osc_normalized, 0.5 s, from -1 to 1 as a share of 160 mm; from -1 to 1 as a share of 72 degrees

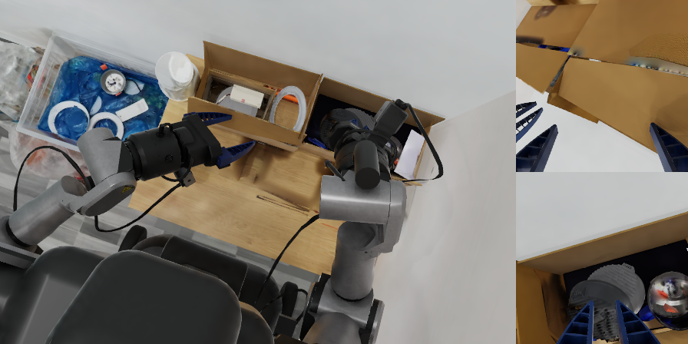R 429 -223 228, 56 0 -83, -23 -96 -15, 19. L 353 4 191, 56 -66 -50, 46 75 -47, 83. Camera 215 -76 1199, 7 1 -100, 33 -94 1

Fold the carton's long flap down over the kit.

[0.000, 0.000, 0.000, 0.000, 0.000, 0.000, 0.60, 0.110, 0.006, -0.073, 0.000, 0.000, 0.000, -0.61]
